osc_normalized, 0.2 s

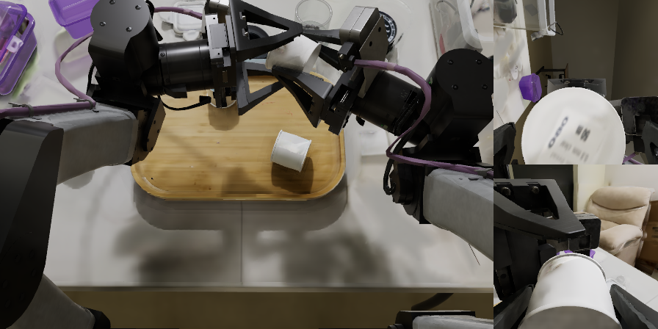R 327 -53 220, 52 85 0, 85 -52 0, 52. L 327 -42 221, 13 -99 0, 0 0 100, 88. Camera -2 2 704, 37 0 -93, 0 -100 0

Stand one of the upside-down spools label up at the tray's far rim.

[0.002, -0.003, 0.000, 0.000, 0.000, 0.000, 0.13, -0.002, 0.000, 0.001, 0.000, 0.000, 0.000, -0.97]
